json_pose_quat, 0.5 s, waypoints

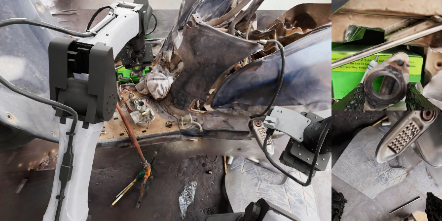R 161 -308 129, 16 -13 -98, 77 -61 20, 79. L 528 61 26, 24 1 -97, 13 -99 2, 42. Camera 29 23 556, 50 -8 -86, -8 -100 4
{"right": {"position": [0.161, -0.308, 0.129], "rotation": [0.092, 0.896, 0.432, 0.043], "gripper": 0.079}, "left": {"position": [0.528, 0.061, 0.026], "rotation": [0.001, 0.990, 0.065, 0.122], "gripper": 0.042}}

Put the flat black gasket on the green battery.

{"right": {"rotation": [0.092, 0.896, 0.433, 0.043]}, "left": {"position": [0.525, 0.066, 0.026], "rotation": [-0.009, 0.991, 0.068, 0.115], "gripper": 0.035}}
